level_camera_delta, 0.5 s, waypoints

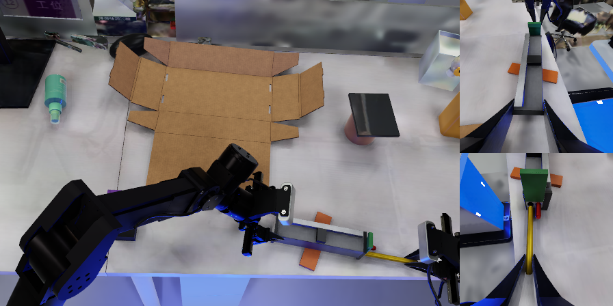R 428 839 259, -65 76 11, 16 0 99, 10. L 160 816 317, 78 61 -13, -17 1 -99, 45. Camera 857, 6 86 51, 100 -7 0

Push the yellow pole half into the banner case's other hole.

R487499502500500500490 L500502499500500501455
